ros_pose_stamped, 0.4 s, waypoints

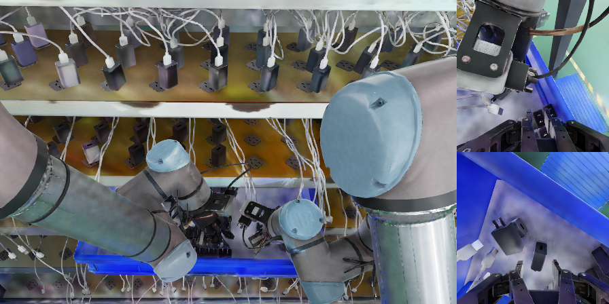R 411 -112 -154, 47 10 -88, -47 87 -15, 51. L 356 0 -106, -6 -39 -92, -91 40 -11, 24. Camera -110 6 661, 71 -2 -70, -1 -100 1
right_pose: {position: {x: 0.4110, y: -0.1116, z: -0.1541}, orientation: {x: -0.256, y: 0.934, z: -0.014, w: 0.250}}
right_gripper: {position: 0.0513}
left_pose: {position: {x: 0.3564, y: -0.0004, z: -0.1065}, orientation: {x: 0.528, y: -0.825, z: 0.150, w: 0.134}}
left_gripper: {position: 0.0239}

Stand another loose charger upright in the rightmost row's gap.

right_pose: {position: {x: 0.4271, y: -0.1050, z: -0.1847}, orientation: {x: -0.255, y: 0.933, z: -0.014, w: 0.254}}
right_gripper: {position: 0.0519}
left_pose: {position: {x: 0.3547, y: -0.0002, z: -0.1034}, orientation: {x: 0.688, y: -0.648, z: 0.195, w: 0.263}}
left_gripper: {position: 0.0240}
